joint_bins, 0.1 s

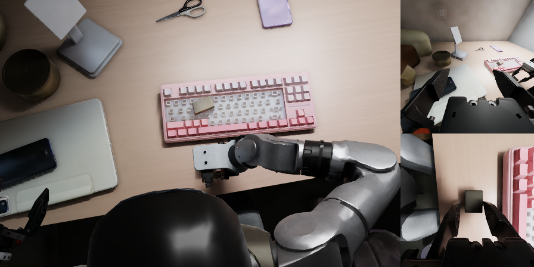R joints -42 -59 67 -31 33 45 20, 167 -60 24, 4 49 -87, 100 -8 0, 39. L joints 16 17 72 -36 -22 46 -84, 164 273 198, 88 -40 -25, -39 -92 11, 82. Camera 86 -22 735, 22 -4 -98, -17 -99 0

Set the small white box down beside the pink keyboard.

130 122 110 117 152 142 113 124 128 128 128 128 128 128 128 255
